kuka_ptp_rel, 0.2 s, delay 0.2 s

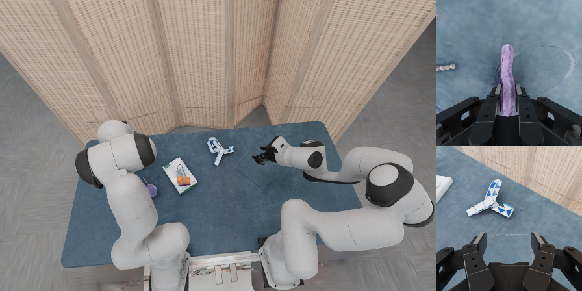R joints -98 41 74 -145 -139 191 19, 439 -201 174, 54 52 -67, 69 -72 0, 60. L joints 12 25 7 -129 -7 154 -139, 506 437 38, 1 0 -100, 87 49 0, 16. Camera -147 21 1190, 53 -2 -85, -6 -100 -1

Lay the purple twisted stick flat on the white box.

R: GRIP(59.8)
L: PTP_REL {A1 -0.89, A2 -1.76, A3 -1.26, A4 -2.46, A5 1.34, A6 0.95, A7 4.85}
L: GRIP(0.2)
